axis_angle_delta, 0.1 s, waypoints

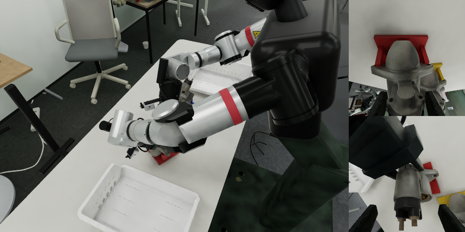R 363 144 192, -2 44 -90, 69 -65 -33, 89. L 387 208 129, -16 -55 -82, 92 -39 8, 53. Camera 41 691 913, 31 -61 -73, -89 -45 0

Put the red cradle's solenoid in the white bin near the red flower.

right position: -0.1 0.2 -0.1; rotation: 0.57 0.57 0.58 0.4
left position: 0.0 -0.1 -0.1; rotation: 0.64 0.10 0.76 0.5; gripper: 1.1
